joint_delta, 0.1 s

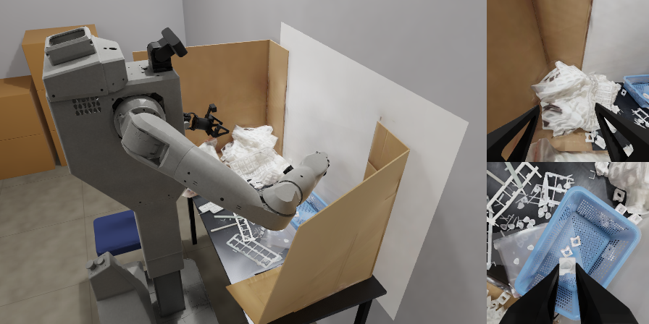R joints -59 -43 78 82 1 1 76, 586 -133 117, -19 28 -94, 80 60 2, 26. L joints -33 10 17 -135 16 35 5, 415 345 233, 93 2 -36, 2 -100 0, 89. Camera -76 -1204 1138, 30 77 -56, 93 -36 0

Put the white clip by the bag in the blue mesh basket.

R518498507439514542475489
